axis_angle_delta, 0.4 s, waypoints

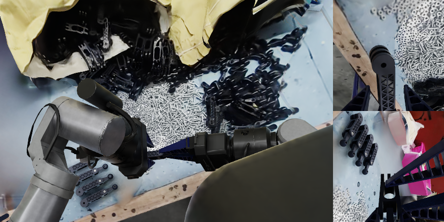R 298 -5 131, 28 91 -31, 31 22 93, 20. L 308 25 131, -9 -29 -95, 95 -30 0, 35. Camera 126 56 998, 29 -11 -95, -36 -93 0

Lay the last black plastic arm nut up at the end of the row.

right position: 0.0 -0.2 -0.1; rotation: -0.28 -0.92 0.28 13.3; gripper: 0.9
left position: 0.0 0.0 0.0; rotation: 0.01 -0.57 0.82 0.1; gripper: 0.2
